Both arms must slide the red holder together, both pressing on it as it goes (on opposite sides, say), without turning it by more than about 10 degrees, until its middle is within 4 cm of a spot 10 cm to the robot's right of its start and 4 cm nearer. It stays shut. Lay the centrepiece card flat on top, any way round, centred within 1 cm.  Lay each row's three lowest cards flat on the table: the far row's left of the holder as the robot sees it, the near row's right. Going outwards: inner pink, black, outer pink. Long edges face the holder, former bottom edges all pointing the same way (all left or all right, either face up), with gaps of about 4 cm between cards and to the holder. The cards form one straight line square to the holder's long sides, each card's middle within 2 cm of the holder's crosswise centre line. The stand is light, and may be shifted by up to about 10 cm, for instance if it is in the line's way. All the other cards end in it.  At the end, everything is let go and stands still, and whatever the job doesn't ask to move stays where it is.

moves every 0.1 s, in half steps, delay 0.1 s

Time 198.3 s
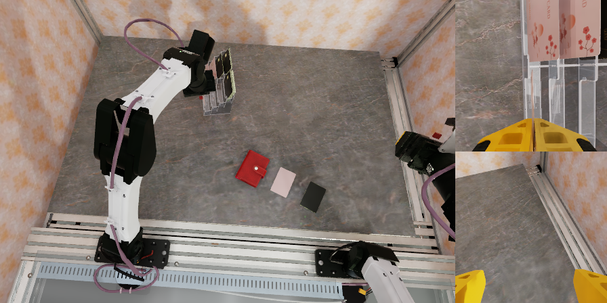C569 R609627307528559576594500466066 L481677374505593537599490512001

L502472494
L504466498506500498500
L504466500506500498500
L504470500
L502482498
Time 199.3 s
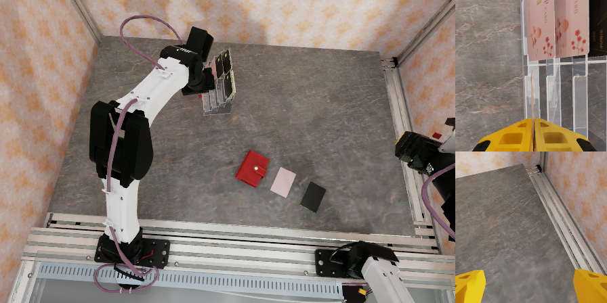C569 R609627307528559576594500466066 L481673374505592539599489511000

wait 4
L501498474498506494500
L501494446497510488500
L505486404495518480500
L512468389499524474500
L532460388502528468500
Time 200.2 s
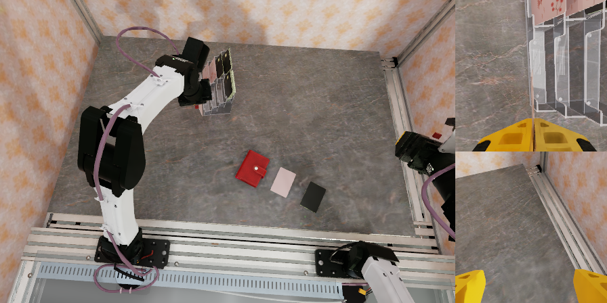C569 R609627307528559576594500466066 L480674359512594531599485508000

L550466391504530466500
L579482398502530466500
L603494400500530468500
L625502413500526470500
L632504425498520472500
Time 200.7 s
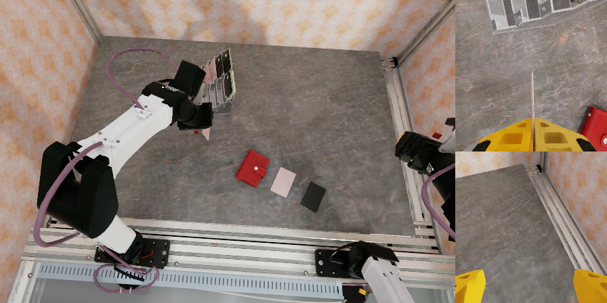C569 R609627307528559576594500466066 L491670336532591525595469492000

L633504435499514474500
L631502439499512474500
L629508439499510474500
L627512437497510476500
L629518437495510476500
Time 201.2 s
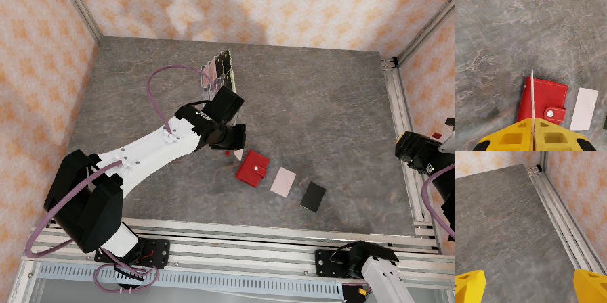C569 R609627307528559576594500466066 L516669321546586520588457481000

L631526437493510478500
L631532439491510478500
L633526441493510478500
L639514444495510476500
L647502446496510472500
